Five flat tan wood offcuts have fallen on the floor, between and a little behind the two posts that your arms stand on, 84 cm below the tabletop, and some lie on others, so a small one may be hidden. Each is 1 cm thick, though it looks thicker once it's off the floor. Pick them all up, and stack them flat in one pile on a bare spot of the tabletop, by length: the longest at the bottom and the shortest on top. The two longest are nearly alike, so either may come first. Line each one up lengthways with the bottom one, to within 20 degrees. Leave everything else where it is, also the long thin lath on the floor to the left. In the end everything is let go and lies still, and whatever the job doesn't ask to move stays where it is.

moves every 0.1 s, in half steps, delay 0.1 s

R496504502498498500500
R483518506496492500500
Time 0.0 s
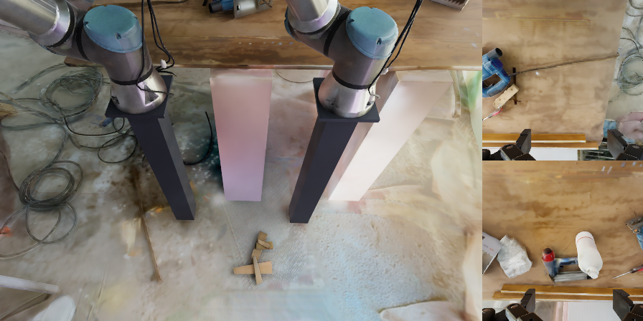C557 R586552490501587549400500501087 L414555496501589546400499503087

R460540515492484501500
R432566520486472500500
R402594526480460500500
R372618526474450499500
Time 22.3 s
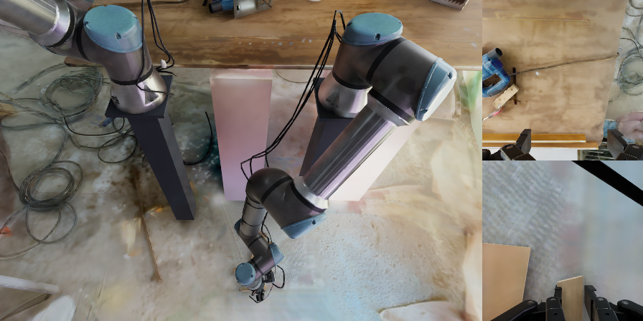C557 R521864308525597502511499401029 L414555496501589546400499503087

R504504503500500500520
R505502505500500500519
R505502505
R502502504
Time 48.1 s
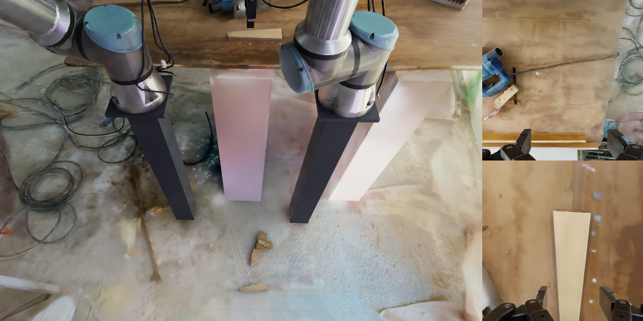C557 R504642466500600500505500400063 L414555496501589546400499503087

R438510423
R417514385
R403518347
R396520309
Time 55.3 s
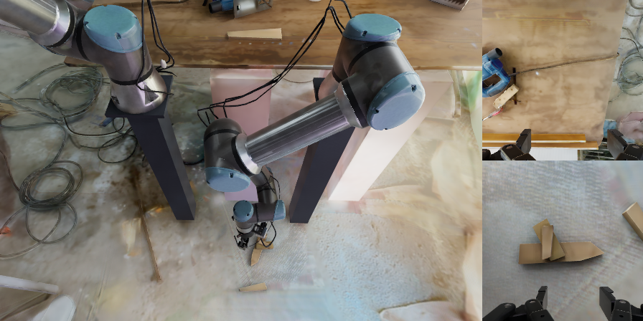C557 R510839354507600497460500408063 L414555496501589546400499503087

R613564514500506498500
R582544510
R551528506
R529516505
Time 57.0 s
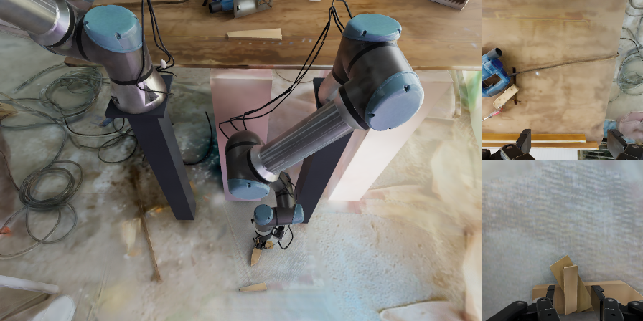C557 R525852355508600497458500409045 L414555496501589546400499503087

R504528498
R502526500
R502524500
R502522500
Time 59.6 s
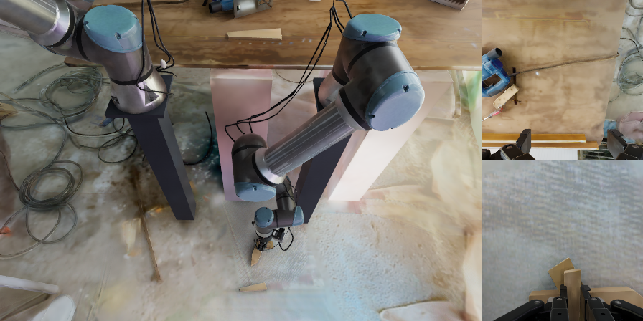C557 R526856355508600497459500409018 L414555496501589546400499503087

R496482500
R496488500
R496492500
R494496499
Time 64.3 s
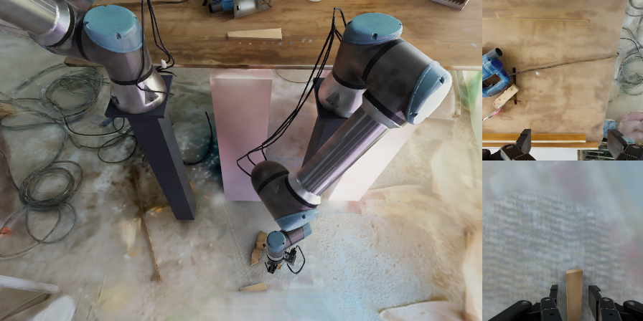C557 R538863333509600497459501409038 L414555496501589546400499503087

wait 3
R500492498
R500486498
R498474498
R496464497
R494456499498496502520
R494452499498492502520
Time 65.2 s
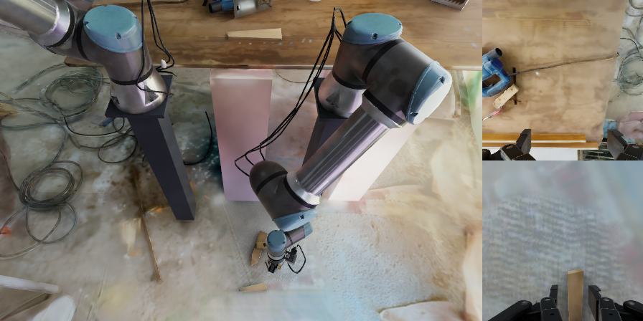C557 R538860334509600497459501409038 L414555496501589546400499503087

R491452505498486502520
R487454510498484504520
R482460518498480504509
R479466525501478506500
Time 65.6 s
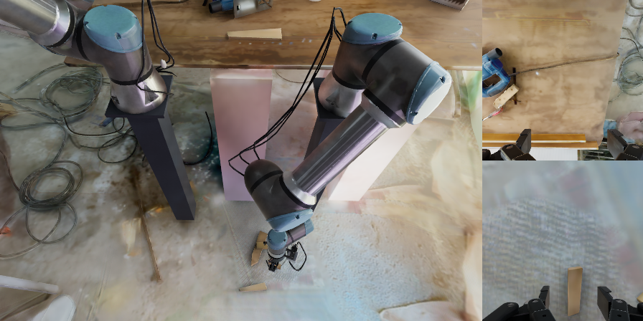C557 R537855334508600497464500407058 L414555496501589546400499503087

R476474531501476506500
R474480535501474506500
R472486538501472506500
R471488540501472506500
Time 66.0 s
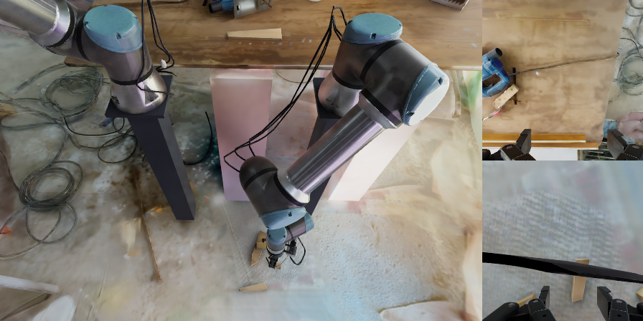C557 R535852338506600498474500403058 L414555496501589546400499503087

R471492540501472506500
R471492540501472506500
R478494533500478504500
R482496532500480504500
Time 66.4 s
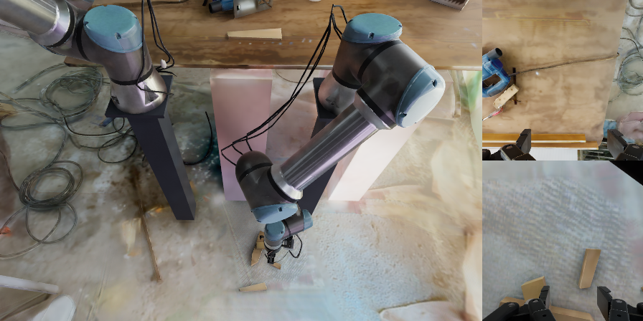C557 R531851343504600499485499401058 L414555496501589546400499503087

R484496530500482504500
R485498528500484502500
R485498526500484502500
R485498526500484502500
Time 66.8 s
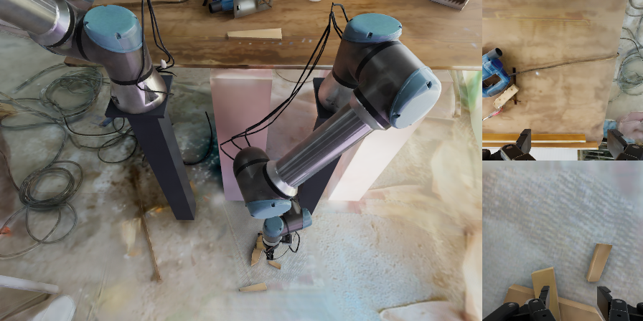C557 R529850346503600499493499400058 L414555496501589546400499503087

R485498524500486502500
R487498522500486502500
R489498522500488502500
R490498519500490502500
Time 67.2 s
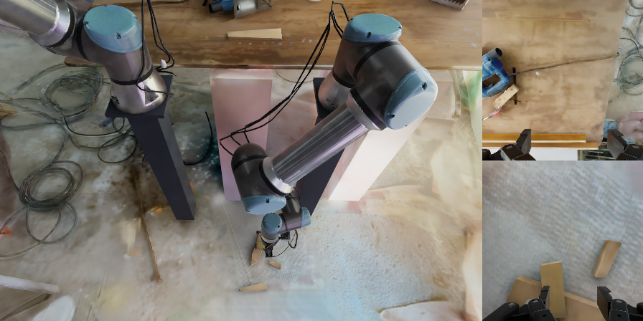C557 R528850349502600499499499400058 L414555496501589546400499503087

R492498517500492502500
R492498515500492502500
R492498515500494502500
R494498513502494502500
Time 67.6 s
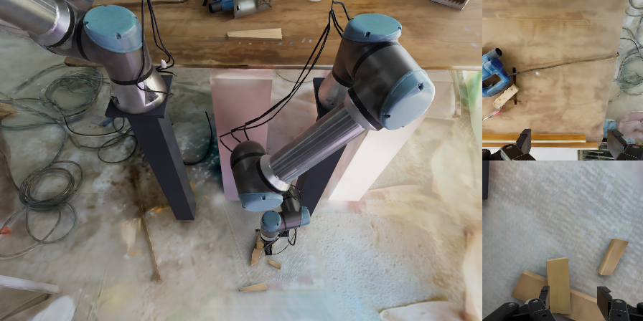C557 R526850351501600499502499400058 L414555496501589546400499503087

R493498511
R495498511502496500500
R495498509500496500500
R495498509
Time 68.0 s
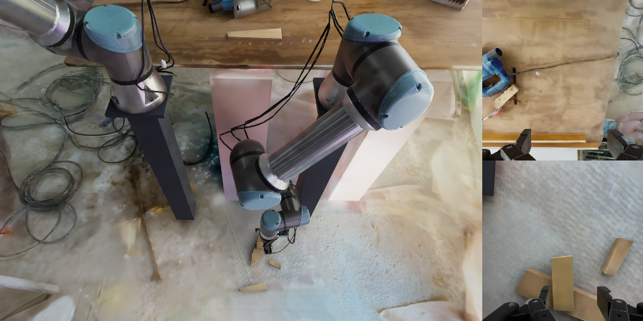C557 R526850352501600500504500400058 L414555496501589546400499503087

R493498509500496502500
R493500507
R495500507
R495500509500496500500
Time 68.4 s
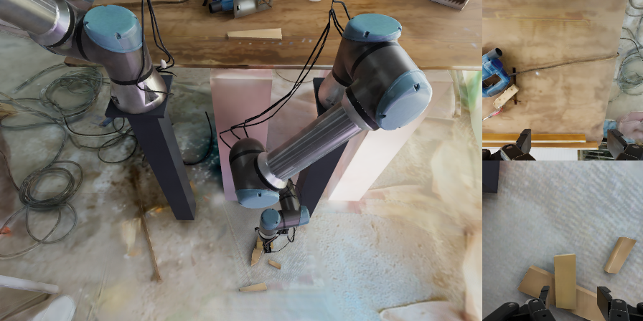C557 R525850353500600500505500400058 L414555496501589546400499503087

R495500509
R495500509
R495498507
R497498506500496500500
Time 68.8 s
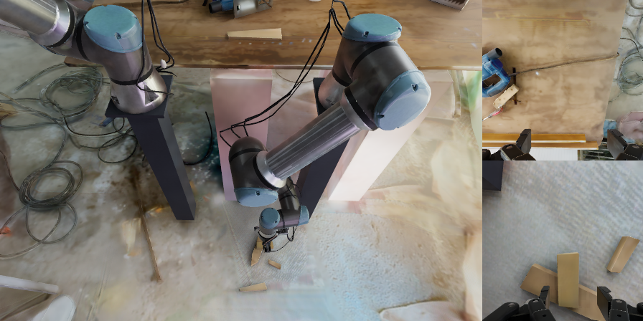C557 R525850354500600500507500400058 L414555496501589546400499503087

R497498506
R497500504
R496500502
hold
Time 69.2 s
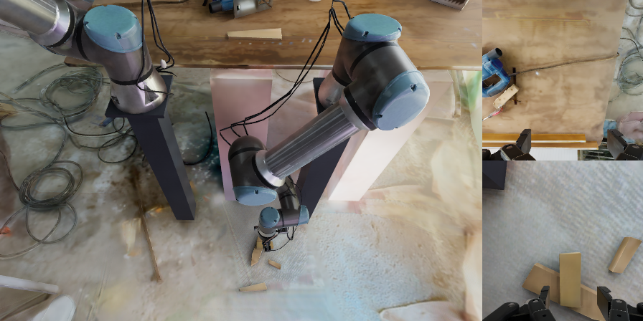C557 R524849355500600500508500400058 L414555496501589546400499503087

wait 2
R502510502502500496500
R506520501501500492500
R510530503502500486500
R512538503502500482500
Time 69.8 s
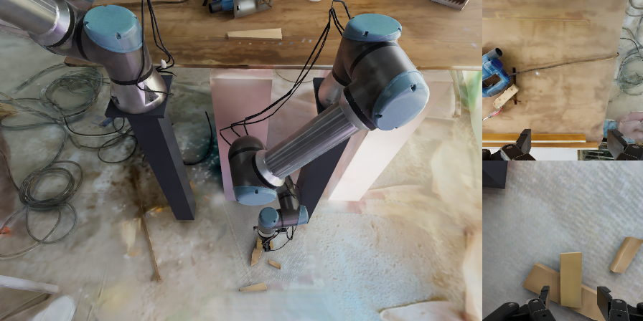C557 R525851355502600500508500400058 L414555496501589546400499503087

R510542503500500486500
R510542501501500490500
R506534501499500494500
R506532499
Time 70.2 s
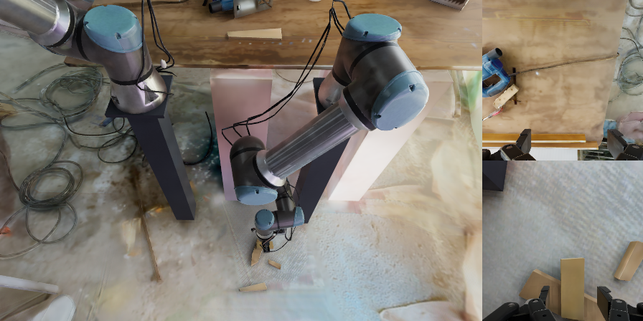C557 R526856355508600501508500400058 L414555496501589546400499503087

R504530500
R502524500
R502524500
R502522500
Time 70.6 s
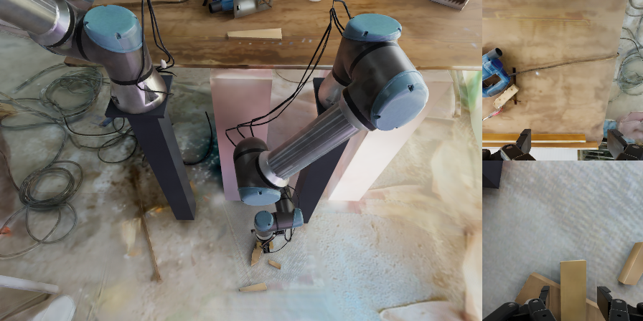C557 R526859355508600501508500400058 L414555496501589546400499503087

R502520500
R502518500
R502512500500500500460
R502508500500500500460
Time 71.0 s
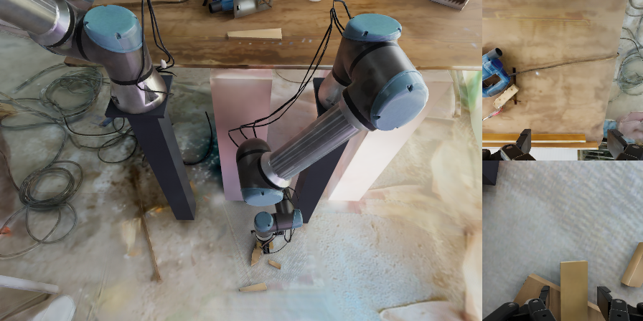C557 R526861355508600501508500400058 L414555496501589546400499503087

R502504500500500500460
hold
R502502500500500500460
R502500500500500500468
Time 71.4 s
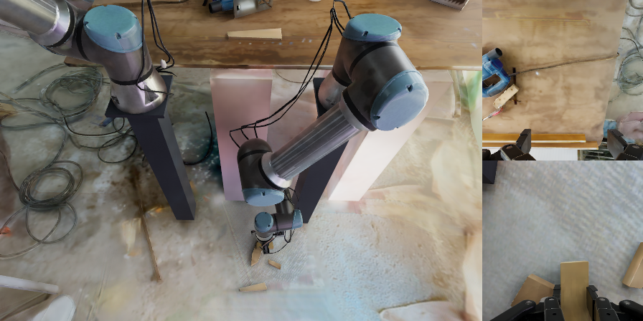C557 R526862355508600501508500400031 L414555496501589546400499503087

R500500500500500500469
R500500500500500500469
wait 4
R500494500
R500486500
R502478500
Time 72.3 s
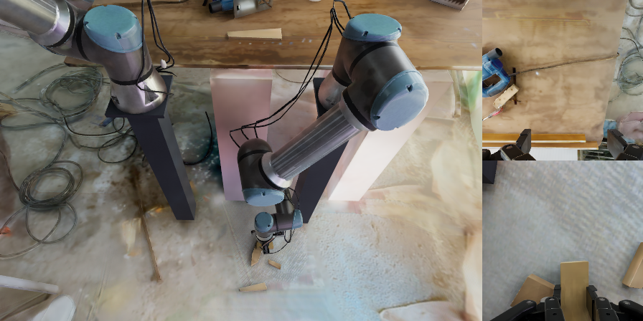C557 R526862355508600501508500400031 L414555496501589546400499503087

R498472498
R496468498
R496468498
R496474498
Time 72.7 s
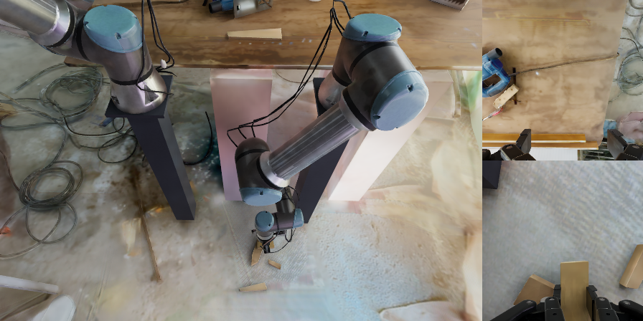C557 R527859355509600501508500400031 L414555496501589546400499503087

R496482498
R496488498
R496494498
R496496498
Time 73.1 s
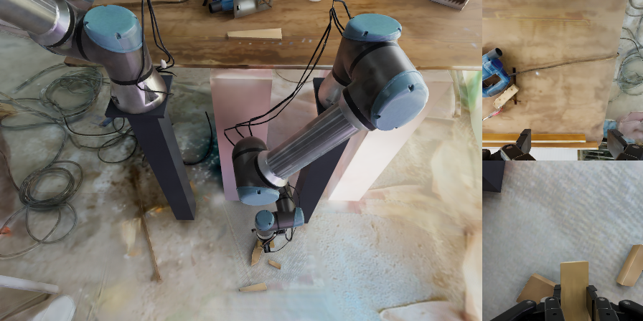C557 R527857355509600501508500400031 L414555496501589546400499503087

R496498498
R496498498
hold
hold
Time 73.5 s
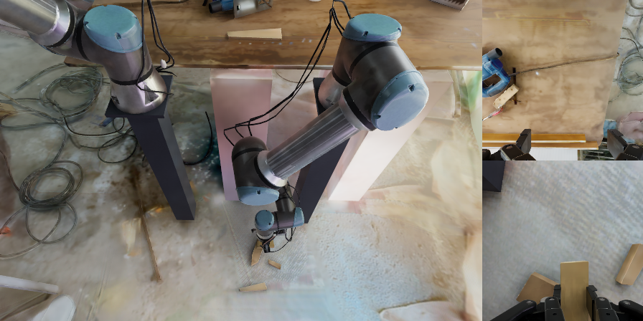C557 R526856355508600501508500400031 L414555496501589546400499503087

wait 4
R490500499
R478500499
R468500498
R459500497
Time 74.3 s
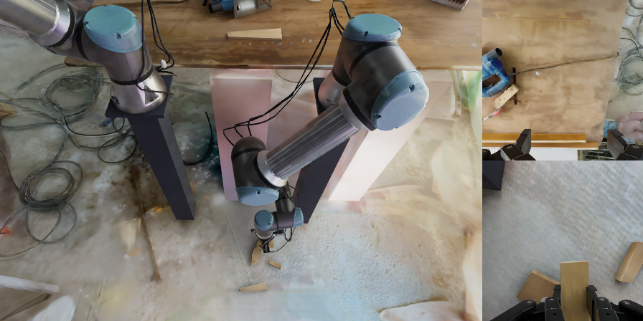C557 R525856355508600501508500400031 L414555496501589546400499503087

R455500497
R453500496
R453500496
R451500496
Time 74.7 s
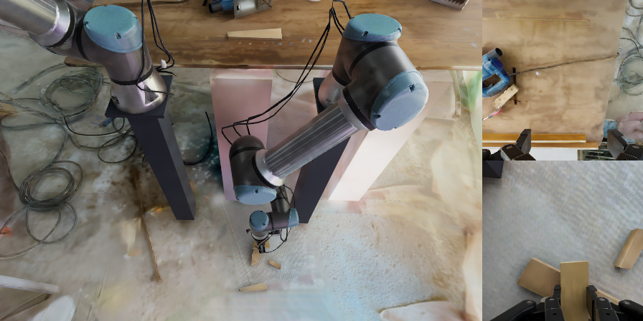C557 R520856355508600501508500400031 L414555496501589546400499503087

R451500496500500498490
R451500496
R451500496
R451500496
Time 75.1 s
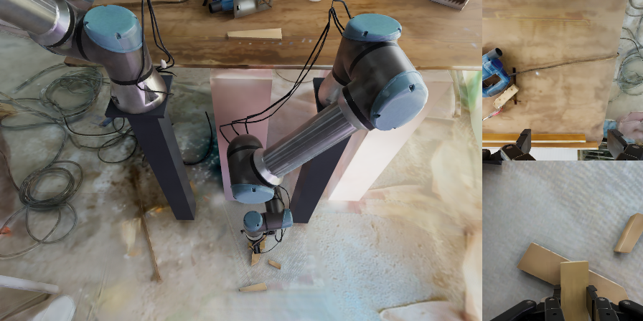C557 R514856354509600501508500400031 L414555496501589546400499503087

R451500496
R451500496
R451500496
R451500496
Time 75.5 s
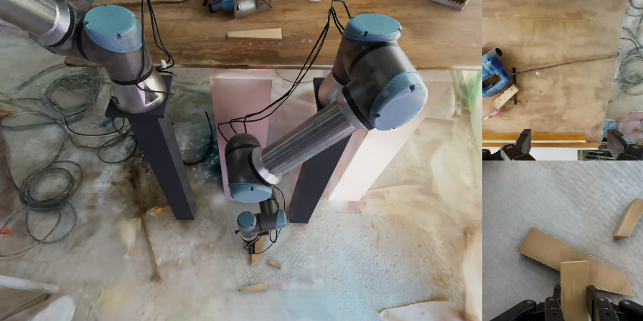C557 R508856353509600501508500400031 L414555496501589546400499503087

R451500496
R451500496
R451500496
R451500496
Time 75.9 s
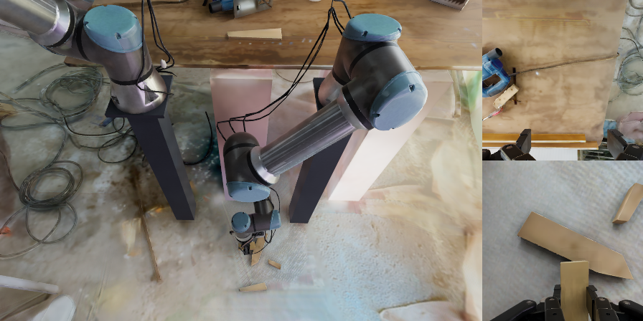C557 R503856353509600501508500400031 L414555496501589546400499503087

R453504496
R453508496
R461518497
R469528498
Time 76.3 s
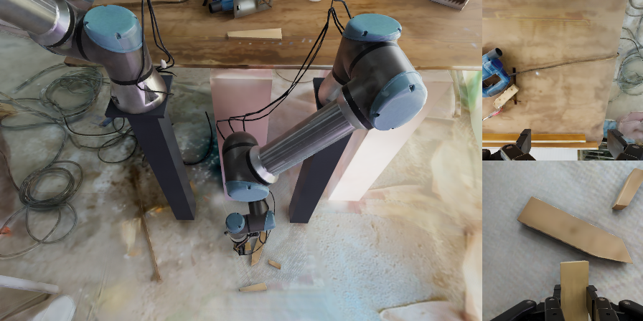C557 R497857352509600500508500400031 L414555496501589546400499503087

R484534500
R494536501
R500532500
R502528502
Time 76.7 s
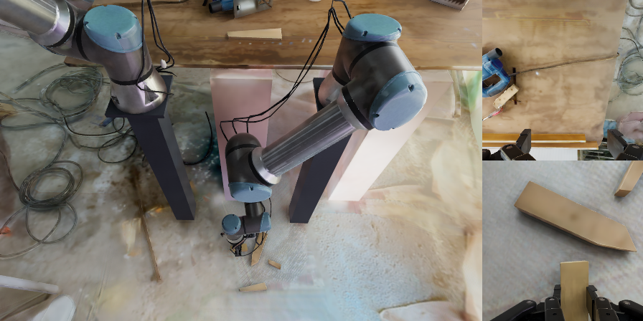C557 R494860352509600500508500400031 L414555496501589546400499503087

R504524502
R504520502
R504514502502500498521
R504510502502500498521
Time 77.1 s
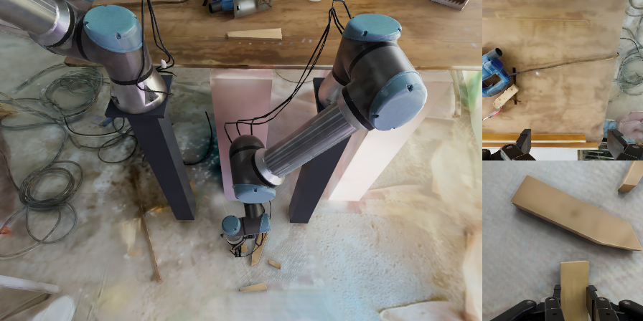C557 R494863352509600500508500400031 L414555496501589546400499503087

R504506502502500498521
R506504501500500498521
R506502501500500498520
R504502502
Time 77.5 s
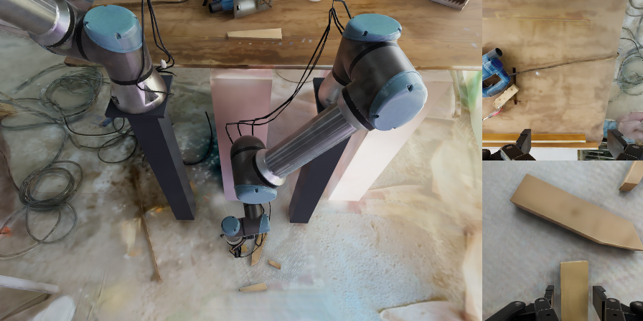C557 R494864352510600501508500400052 L414555496501589546400499503087

hold
hold
hold
hold
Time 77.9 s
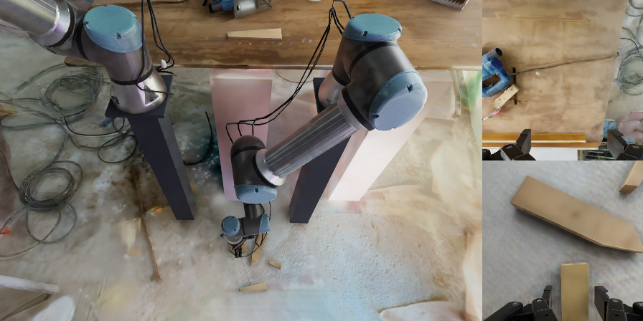C557 R495864352510599501508500400052 L414555496501589546400499503087

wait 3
R500490498
R500480498
R498470498
R494464499
R496460498500494502513
R498460498498486502513
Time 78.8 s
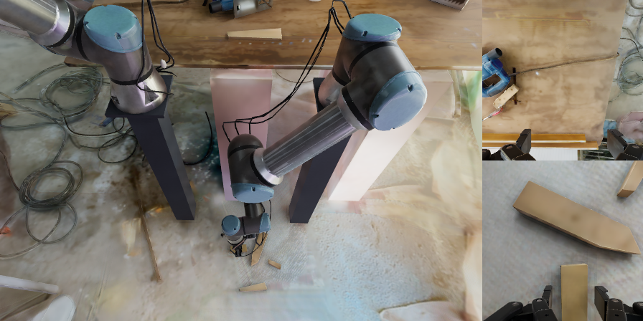C557 R495861352510599501508500400052 L414555496501589546400499503087

R502460496498476502513
R503460496497470504513
R509462493497464504505
R513466492497460504500
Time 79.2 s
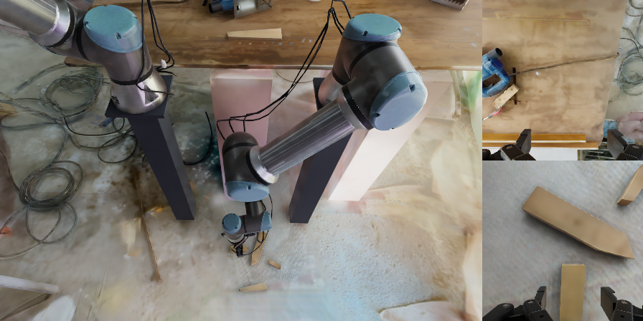C557 R496856352509600501518499402065 L414555496501589546400499503087

R519472490497456504500
R525476487497454504500
R527482487497452504500
R530486484497450504500
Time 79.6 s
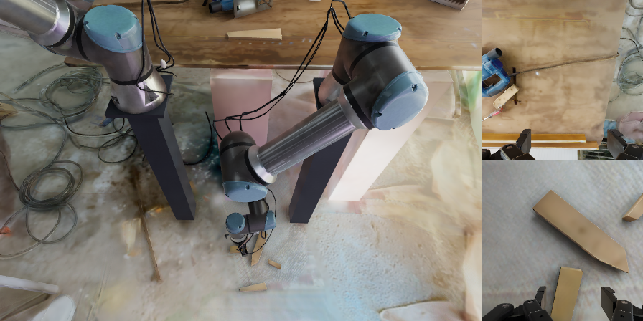C557 R499853351507600501536498407065 L414555496501589546400499503087

R530490484497448504500
R530492484497448504500
R532494484497446504500
R534494484497446504500
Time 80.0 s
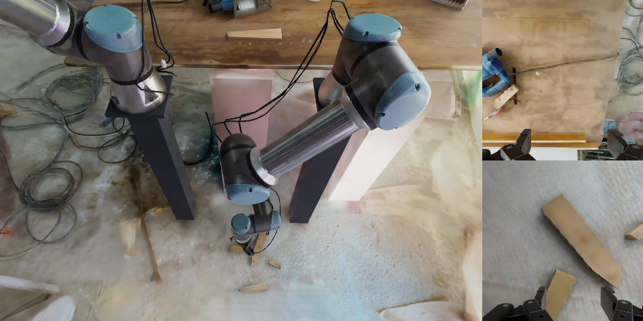C557 R502852349505600500555497416065 L414555496501589546400499503087

R538496485497446504500
R538496485498448504500
R529498488498460504500
R529498488498464504500
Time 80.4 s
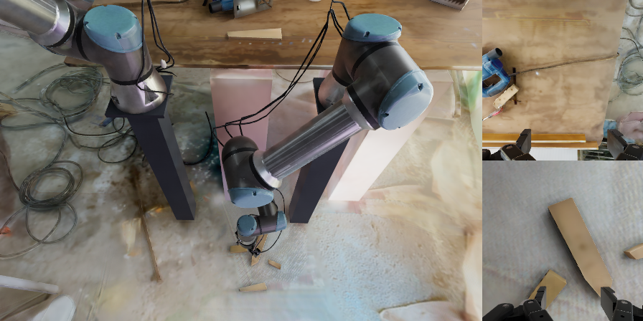C557 R506851347504600500572498430065 L414555496501589546400499503087

R525498491498466502500
R525498491500468502500
R523498491500470502500
R523498491500472502500
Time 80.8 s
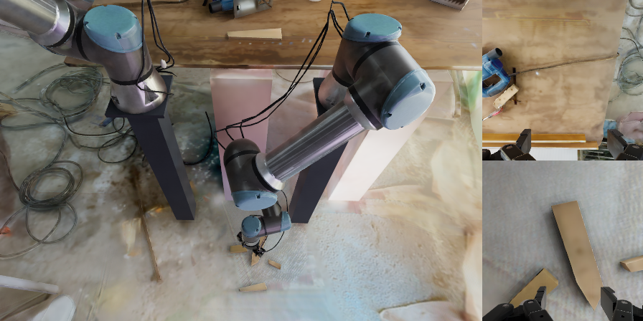C557 R509851346502600500580498441065 L414555496501589546400499503087

R521498491500474502500
R519498494500476502500
R519498494500480502500
R517498494500482502500
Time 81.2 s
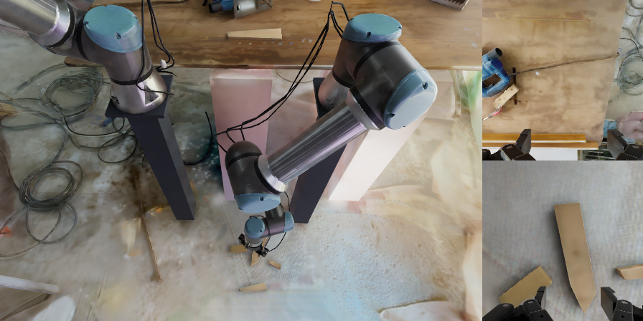C557 R511851345501600500586499449065 L414555496501589546400499503087

R517498494500484502500
R515498494500486500500
R514498496500486500500
R512500497500488500500
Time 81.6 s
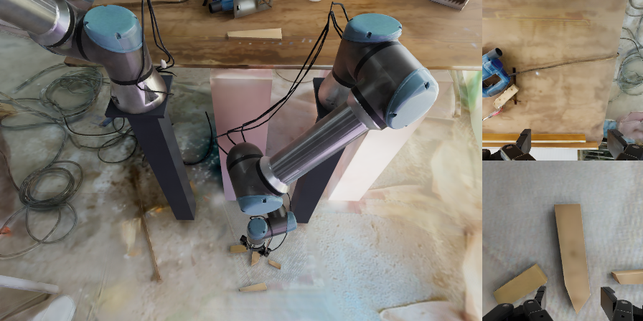C557 R513850344501600500589499455065 L414555496501589546400499503087

R510500497500490500500
R510500497500492500500
R510500497500492500500
R510500497500494500500
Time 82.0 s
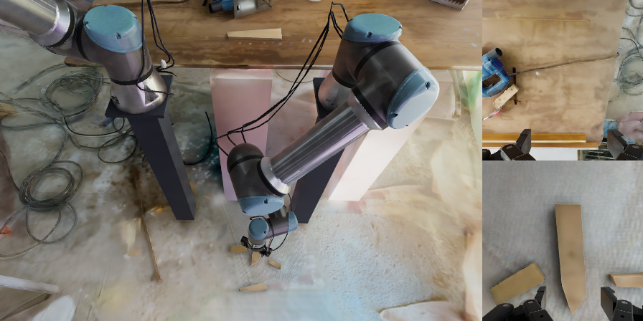C557 R514850344501600500591499459065 L414555496501589546400499503087

R510498497500494502500
R510498497500494502500
R510498497500492502500
R510500497500492500500
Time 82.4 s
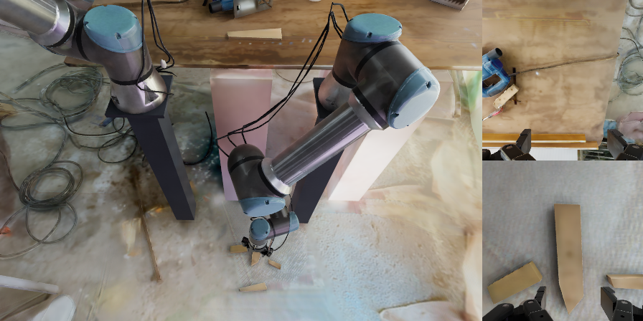C557 R515850343500600500592500461065 L414555496501589546400499503087

R510500497500492500500
R510500497500492500500
R510500497
R508500497
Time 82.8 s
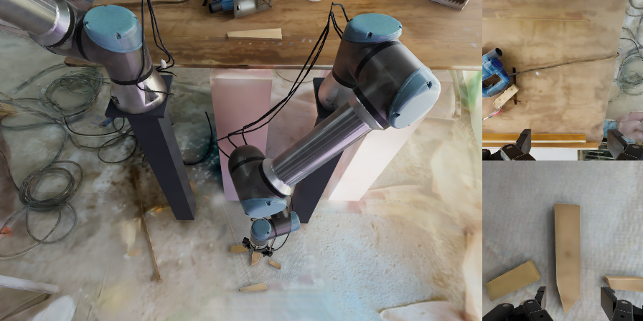C557 R516850343500600500593500464065 L414555496501589546400499503087

R506500499
hold
hold
hold
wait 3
